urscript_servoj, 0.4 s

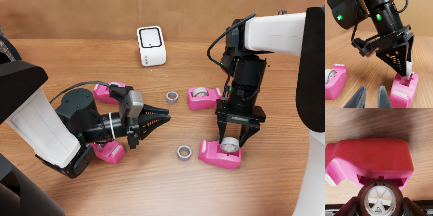R joints 8 117 85 -88 -10 17, 259 -184 73, -48 11 -87, -20 -98 -1, 41. L joints -24 114 27 84 51 1, 291 -28 126, 26 -97 -1, -97 -26 2, 13. Camera -22 -31 545, 63 1 -78, 2 -100 0
servoj([0.1445, 2.0455, 1.4865, -1.5315, -0.1745, 0.3004]) # right
rq_move(153) # right
servoj([-0.4216, 1.9928, 0.4684, 1.4710, 0.8817, 0.0185]) # left
rq_move(222) # left

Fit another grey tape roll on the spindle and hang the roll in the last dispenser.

servoj([0.1414, 2.0572, 1.4815, -1.5256, -0.1792, 0.3013]) # right
rq_move(166) # right
rq_move(225) # left
